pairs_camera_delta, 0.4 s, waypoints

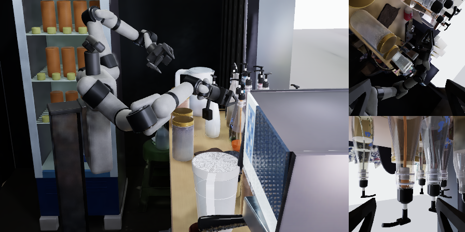R 227 -70 1721, 73 21 65, -60 -27 76, 72. L -39 -244 1961, 54 66 -53, 66 -72 -21, 90. Camera 767, 0 -94 -34

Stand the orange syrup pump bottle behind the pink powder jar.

R: position x=+36 y=+11 z=+31 rotation rx=-0.1 ry=+0.1 rz=+0.3 grip=+1 | L: position x=+0 y=+0 z=+0 rotation rx=+0.0 ry=+0.0 rz=+0.0
